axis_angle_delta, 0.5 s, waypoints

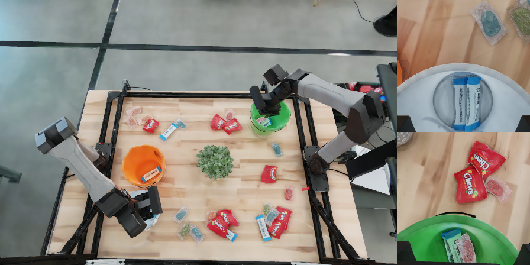R 220 -245 111, -7 42 -90, 97 25 4, 41. L -203 269 78, 9 -25 -96, -95 -30 -1, 39. Camera -305 24 1045, 41 1 -91, 2 -100 -1

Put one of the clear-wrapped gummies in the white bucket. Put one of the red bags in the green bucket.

right position: -1.2 6.8 7.3; rotation: -0.73 -0.66 0.19 5.3; gripper: 7.2
left position: -0.6 -3.6 6.4; rotation: 0.10 0.76 0.64 5.6; gripper: 4.0
